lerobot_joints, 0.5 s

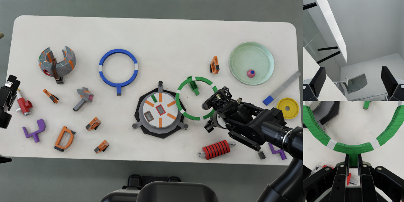R joints 102 -33 -37 96 -61 36 -11, 353 -194 132, 16 7 -98, 68 -73 6, 18. L joints 13 52 -90 -69 46 -33 -32, 417 480 320, 96 -29 2, -10 -26 96, 88. Camera 140 29 1358, 21 1 -98, 5 -100 0
{"right_j1.pos": 102.0, "right_j2.pos": -32.6, "right_j3.pos": -36.8, "right_j4.pos": 96.4, "right_j5.pos": -60.9, "right_j6.pos": 35.6, "right_j7.pos": -11.4, "right_grip.pos": 20, "left_j1.pos": 12.6, "left_j2.pos": 51.6, "left_j3.pos": -90.0, "left_j4.pos": -68.7, "left_j5.pos": 45.7, "left_j6.pos": -32.8, "left_j7.pos": -32.1, "left_grip.pos": 100}

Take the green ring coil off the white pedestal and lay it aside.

{"right_j1.pos": 98.5, "right_j2.pos": -43.9, "right_j3.pos": -43.2, "right_j4.pos": 94.5, "right_j5.pos": -78.8, "right_j6.pos": 31.2, "right_j7.pos": 3.4, "right_grip.pos": 0, "left_j1.pos": 12.6, "left_j2.pos": 51.6, "left_j3.pos": -90.0, "left_j4.pos": -68.7, "left_j5.pos": 45.7, "left_j6.pos": -32.8, "left_j7.pos": -32.1, "left_grip.pos": 100}
